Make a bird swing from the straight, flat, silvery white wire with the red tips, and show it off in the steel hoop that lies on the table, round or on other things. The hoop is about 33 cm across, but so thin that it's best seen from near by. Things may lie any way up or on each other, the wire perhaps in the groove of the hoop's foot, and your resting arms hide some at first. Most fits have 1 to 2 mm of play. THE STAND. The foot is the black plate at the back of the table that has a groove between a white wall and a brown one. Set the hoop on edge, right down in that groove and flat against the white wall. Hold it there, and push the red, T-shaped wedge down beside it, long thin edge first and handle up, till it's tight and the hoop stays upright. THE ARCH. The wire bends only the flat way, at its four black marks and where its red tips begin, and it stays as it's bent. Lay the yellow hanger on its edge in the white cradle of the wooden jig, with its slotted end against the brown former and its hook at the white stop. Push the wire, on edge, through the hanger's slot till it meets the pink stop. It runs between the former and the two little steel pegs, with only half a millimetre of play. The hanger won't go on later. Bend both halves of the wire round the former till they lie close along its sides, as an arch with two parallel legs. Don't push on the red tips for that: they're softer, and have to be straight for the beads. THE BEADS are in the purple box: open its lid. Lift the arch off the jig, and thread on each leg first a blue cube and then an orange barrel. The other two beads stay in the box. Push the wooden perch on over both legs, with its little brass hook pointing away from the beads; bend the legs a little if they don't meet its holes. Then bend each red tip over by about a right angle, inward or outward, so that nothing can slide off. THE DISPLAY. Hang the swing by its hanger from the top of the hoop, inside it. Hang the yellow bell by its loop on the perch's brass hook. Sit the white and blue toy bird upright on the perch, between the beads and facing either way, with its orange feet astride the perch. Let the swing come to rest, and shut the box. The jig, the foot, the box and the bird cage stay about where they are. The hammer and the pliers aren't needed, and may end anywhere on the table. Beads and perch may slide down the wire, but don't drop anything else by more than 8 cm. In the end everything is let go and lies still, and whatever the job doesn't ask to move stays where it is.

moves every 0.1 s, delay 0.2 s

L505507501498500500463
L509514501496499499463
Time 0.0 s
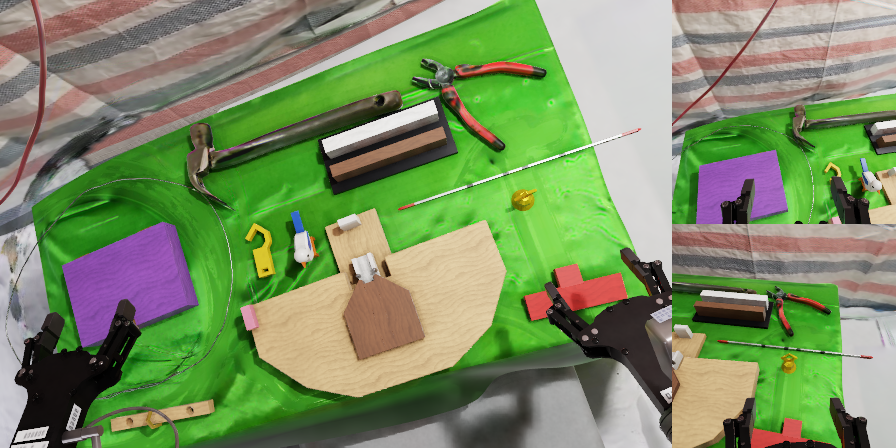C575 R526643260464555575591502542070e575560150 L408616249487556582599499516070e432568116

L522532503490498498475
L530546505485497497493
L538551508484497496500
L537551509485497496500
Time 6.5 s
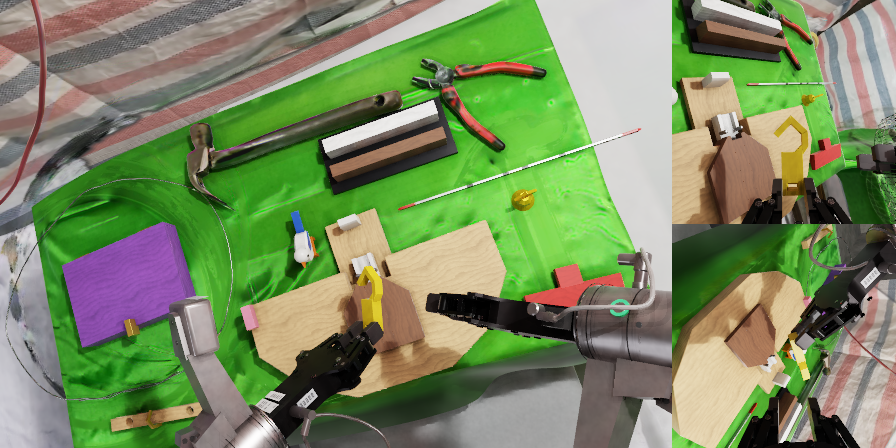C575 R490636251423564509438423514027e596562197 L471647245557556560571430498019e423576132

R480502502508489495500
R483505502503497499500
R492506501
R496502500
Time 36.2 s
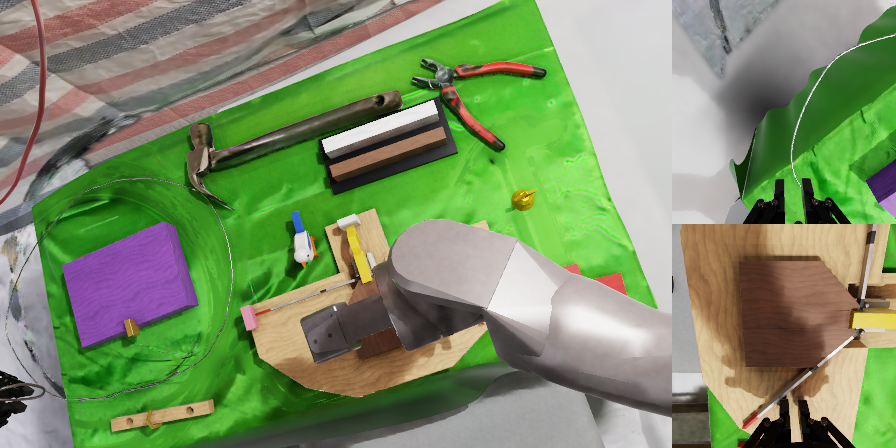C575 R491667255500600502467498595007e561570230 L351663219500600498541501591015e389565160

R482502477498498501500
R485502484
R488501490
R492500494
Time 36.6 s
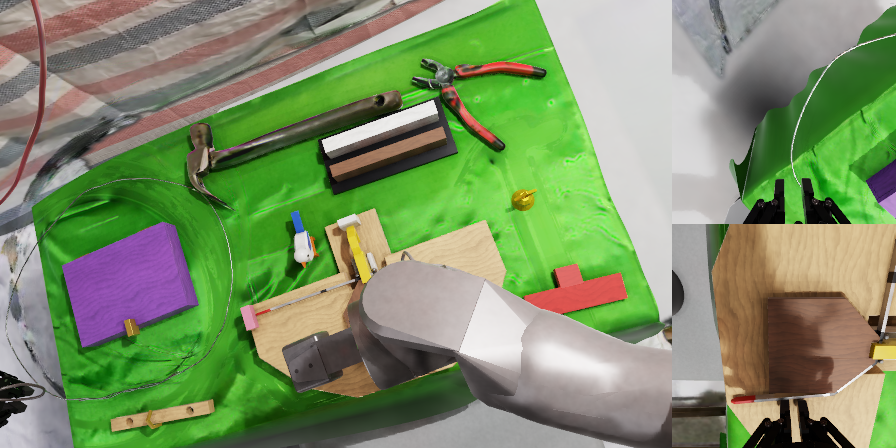C575 R486667249500600501467499594007e559571229 L351663219500600498541501591015e389565160

R492500494
R495499495
R498498496
R502497498
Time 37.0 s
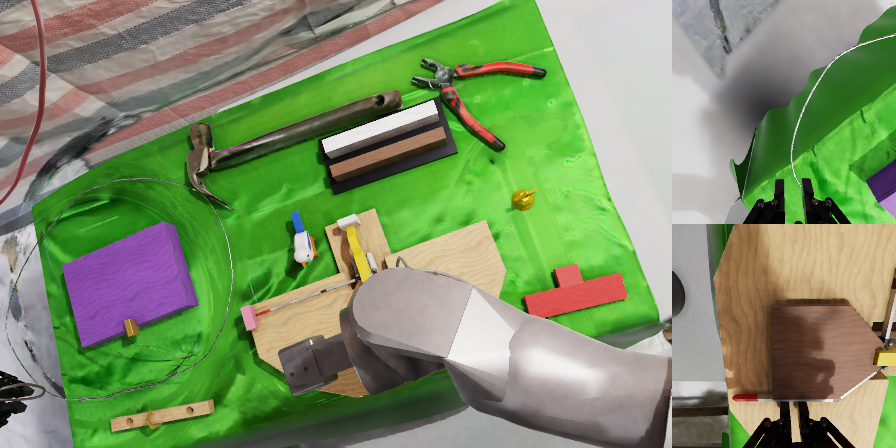C575 R486668248501600501467499594007e558571229 L351663219500600498541501591015e389565160

R505497499e509501495
R505495500e508501495
R505495501
R501488502
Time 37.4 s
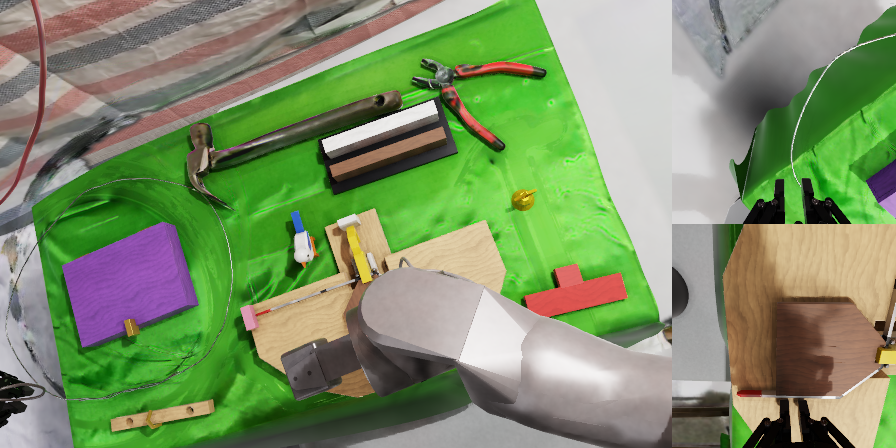C575 R487667247500600500466500594008e559571228 L351663219500600498541501591015e389565160

R499483503
R489485506501500502500
R483492507501500503500
R472496509501501504500
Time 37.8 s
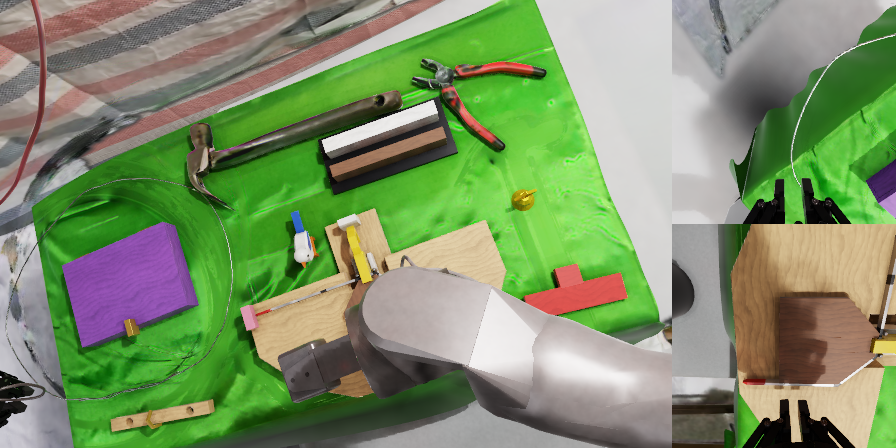C575 R486662248499600500466500594008e560571229 L351663219500600498541501591015e389565160

R465497511502501505500
R462498511502500505500
R463498510502500505500
R463498511502501505500
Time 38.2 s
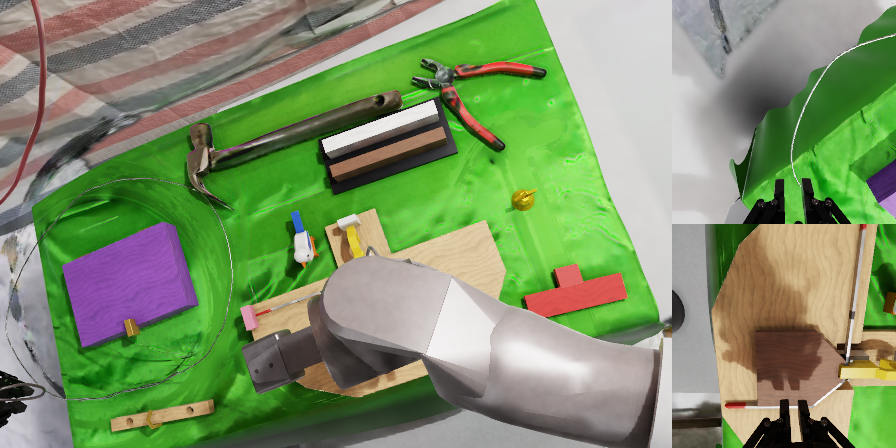C575 R476661250494600501467497594008e554572229 L351663219500600498541501591015e389565160

R463498511502501505500
R463498511501501505500
R462498511501500505500
R463498511502500505500
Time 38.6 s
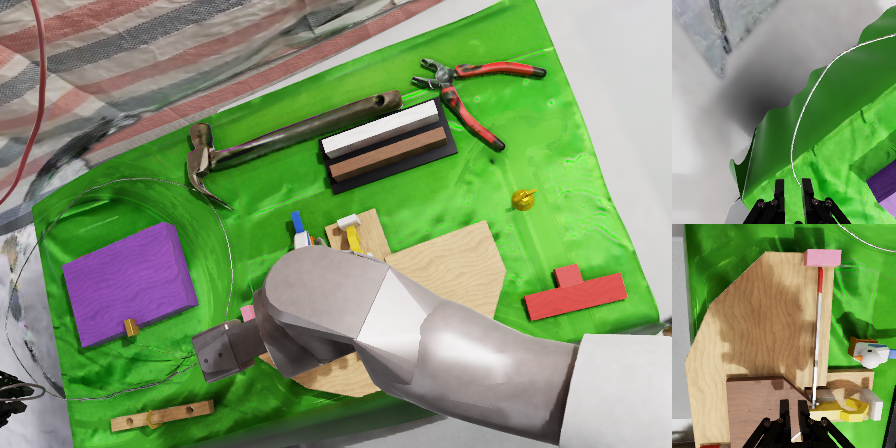C575 R461661253488599503467493594008e543572229 L351663219500600498541501591015e389565160

R463498510502501505500
R463498510501501505500
R475498507501501503500
R488501505
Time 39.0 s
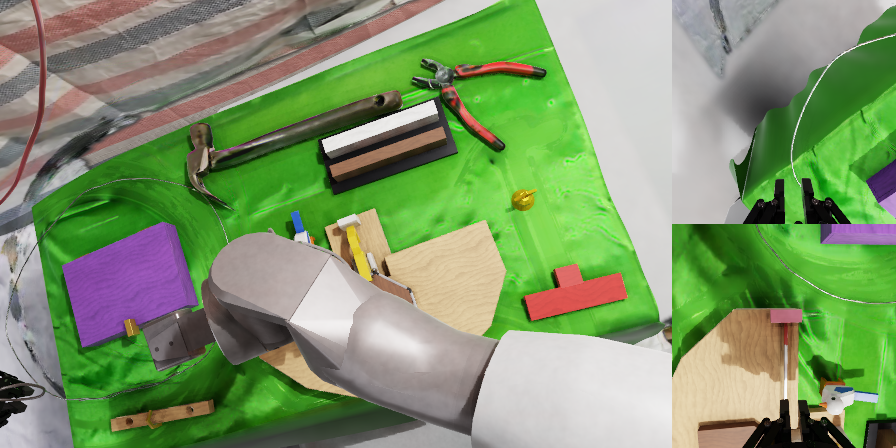C575 R445660256480598504468489594008e532571228 L351663219500600498541501591015e389565160

R495505503
R497510503
R498514502
R500513501
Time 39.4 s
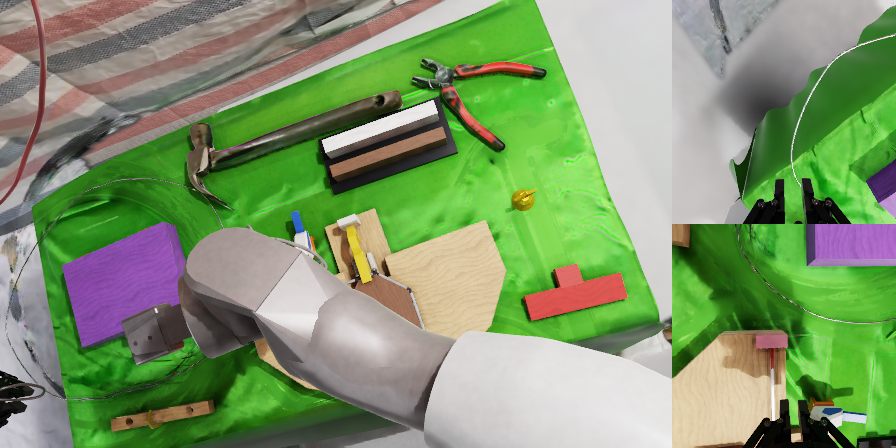C575 R442662257480598505469488594008e527570227 L351663219500600498541501591015e389565160

R500510499e498497503
R501505494e504500503
R504502493
R507501484
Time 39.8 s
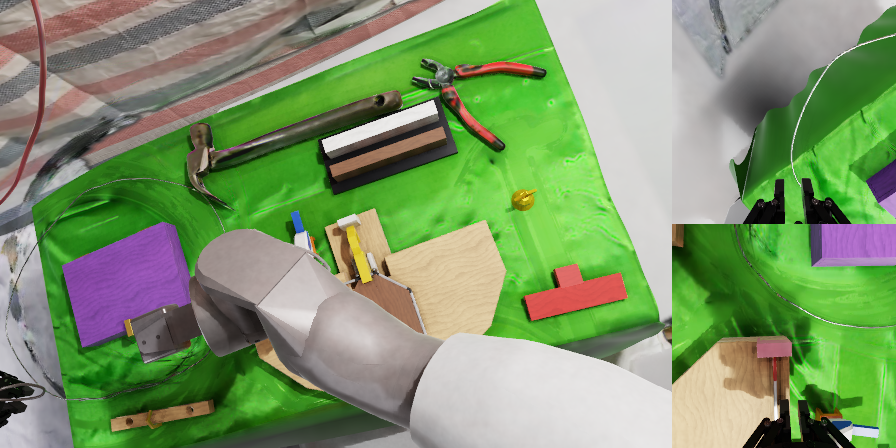C575 R441666256479598505469489594008e525570226 L351663219500600498541501591015e389565160

R509501476
R513502472
R515502473
R519502477
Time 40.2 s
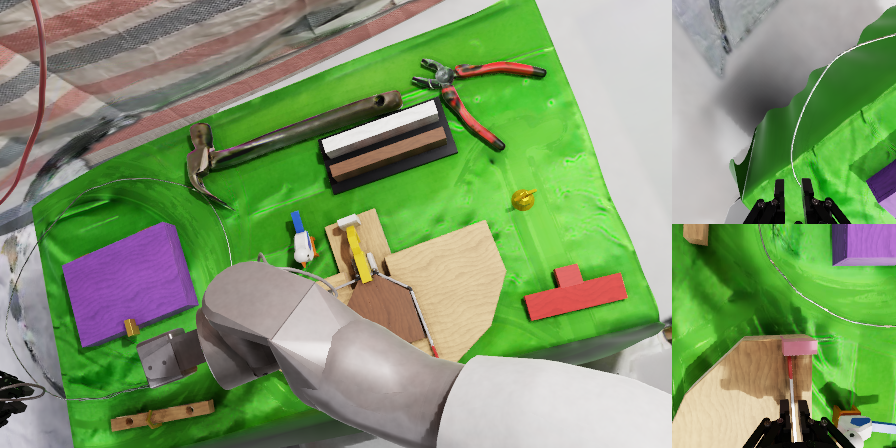C575 R444666250479598505469488594008e530572225 L351663219500600498541501591015e389565160

R521501478
R524501483
R526501485
R525501493
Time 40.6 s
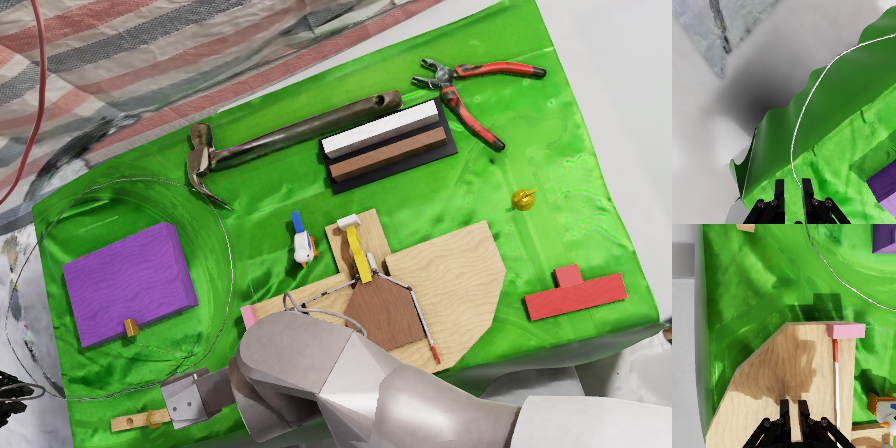C575 R451666241479598505469488594008e539575221 L351663219500600498541501591015e389565160

R523501498
R519501502
R516501503
R509500503
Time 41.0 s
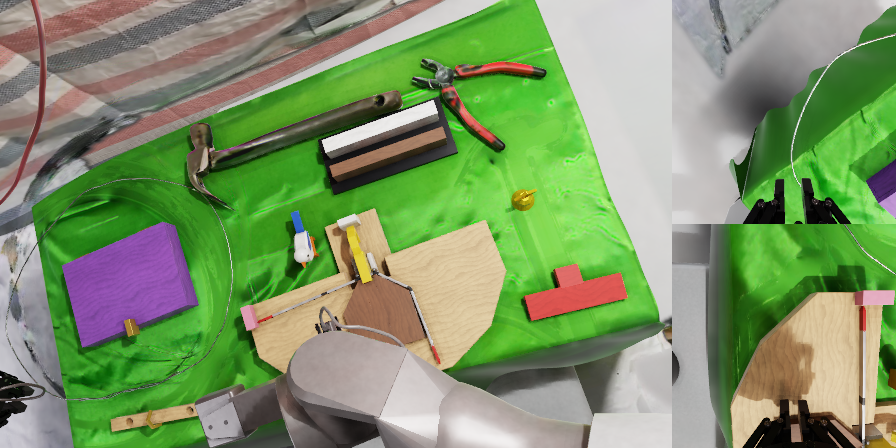C575 R460666238479598505469488594008e548576220 L351663219500600498541501591015e389565160

R506501503
R504502502
R503502502
R498501500
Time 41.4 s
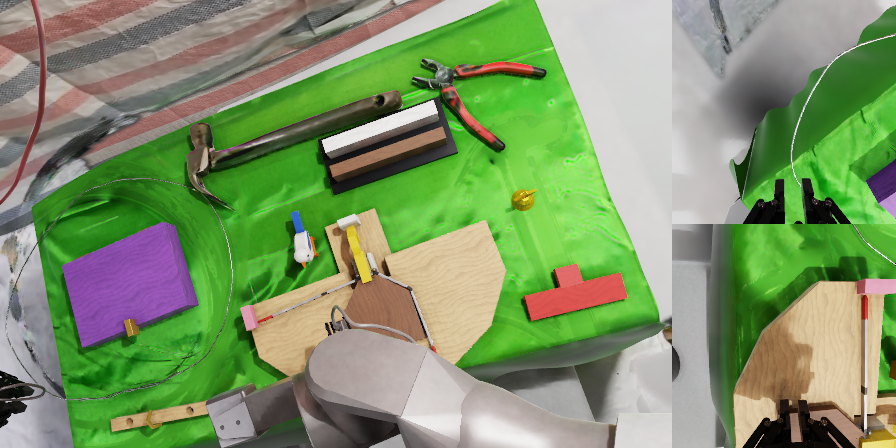C575 R462666238478598505469488594008e550576220 L351663219500600498541501591015e389565160

R493500499
R492498499
R494496500
R498487501
R499477501
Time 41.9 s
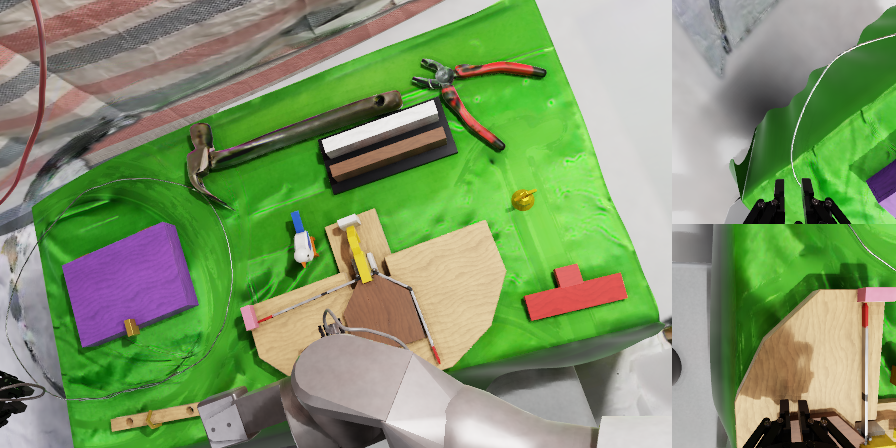C575 R460666238479598505469489594008e549576220 L351663219500600498541501591015e389565160

R498482503
R500493504
R502500502
R501500502
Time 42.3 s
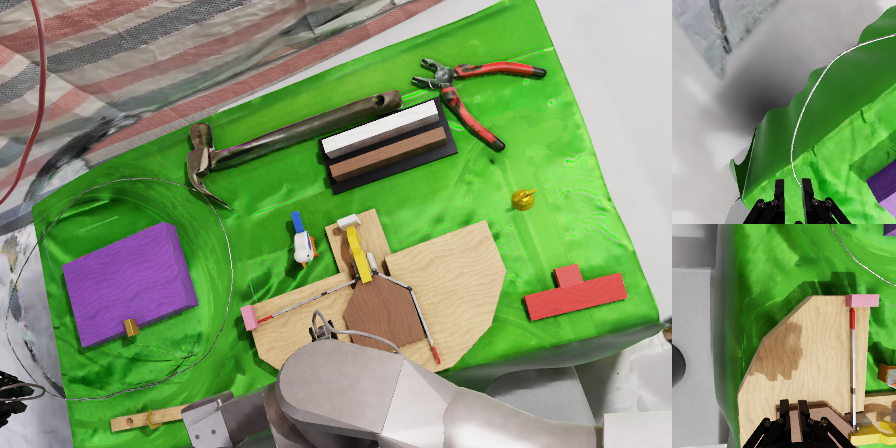C575 R459660237479598505469489594008e550576222 L351663219500600498541501591015e389565160

R501500502
R501500502
R501500502
R501500502
R501500502
R501500502
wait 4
R487500515
R475500530
R467499539502500500500
